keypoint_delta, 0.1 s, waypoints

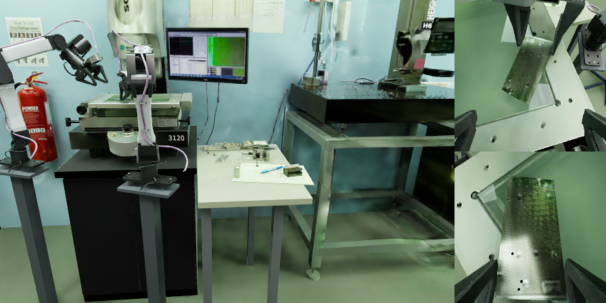R -440 219 1393, -58 77 29, 52 7 85, 57. L -567 156 1426, 74 66 -11, -16 2 -99, 90. Camera 515, 0 32 95, 100 -1 0

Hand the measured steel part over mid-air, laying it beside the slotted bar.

R493498501506486540458476473 L512515521470497468512501457
